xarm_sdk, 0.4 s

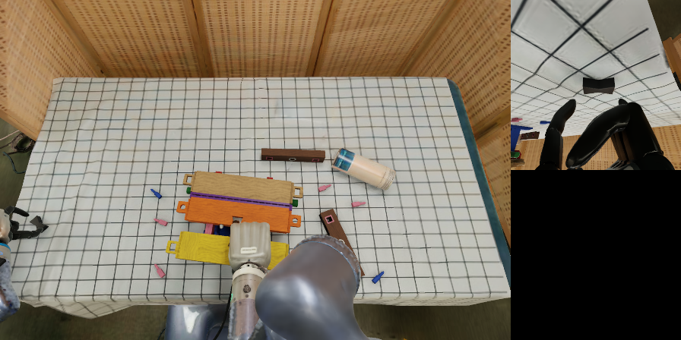R 283 13 171, -9 50 -86, 99 -2 -12, 66, tips -26 90 122, -39 143 137, -40 85 90, -52 87 72, -66 87 59. L 370 589 39, 50 -41 -76, 64 77 1, 59, tips 19 89 120, 39 137 139, 33 85 81, 45 87 64, 61 89 53. Camera 204 -32 850, 37 1 -93, 1 -100 -1
right.set_servo_cartesian([283.2, 13.2, 170.7, -172.1, -29.6, 85.0])
right.set_gripper_position(533)
right.move_thumb(-26.4, 90.2, 122.0)
right.move_index(-39.2, 143.5, 137.3)
right.move_middle(-40.3, 85.2, 89.6)
right.move_ring(-51.6, 86.5, 72.3)
right.move_little(-66.0, 87.0, 59.2)
left.set_servo_cartesian([370.3, 588.7, 39.0, 179.5, 40.2, 139.7])
left.set_gripper_position(479)
left.move_thumb(19.3, 89.0, 120.5)
left.move_index(39.1, 136.6, 139.0)
left.move_middle(33.1, 85.0, 81.5)
left.move_ring(44.6, 86.8, 64.1)
left.move_little(60.6, 88.6, 53.3)

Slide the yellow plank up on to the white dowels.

right.set_servo_cartesian([299.9, 19.2, 202.6, -175.5, -30.6, 92.7])
right.set_gripper_position(692)
right.move_thumb(-27.6, 86.6, 125.4)
right.move_index(-38.3, 149.1, 137.0)
left.set_servo_cartesian([370.3, 588.8, 39.1, 179.5, 40.2, 139.7])
left.set_gripper_position(523)
left.move_thumb(19.1, 89.6, 119.8)
left.move_index(39.1, 135.8, 139.0)
left.move_ring(44.5, 86.8, 64.0)
